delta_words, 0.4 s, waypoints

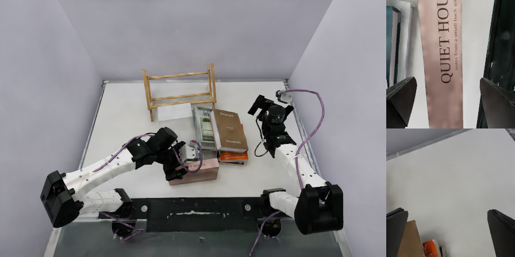R 314 727 553, 23 22 95, 94 19 -27, 86. L -54 809 305, 64 77 3, 11 -5 -99, 73. Camera 956, 0 85 52, 100 0 0

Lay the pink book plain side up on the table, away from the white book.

R right 0 L left 2 down 8 away 2 ccw 2 close 1
